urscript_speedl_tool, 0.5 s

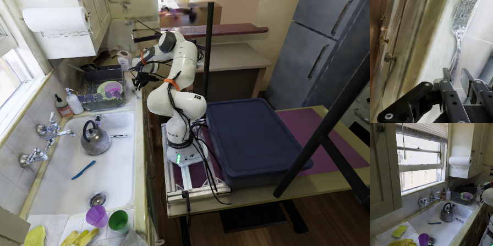R -380 809 1255, -40 92 -3, -80 -37 -47, 22. Camera 865, 0 69 73, 100 0 0

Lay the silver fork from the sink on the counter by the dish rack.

speedl(in_tool([0.119, 0.039, -0.011, -0.03, 0.00, -0.05]), a=5)
rq_move(193)
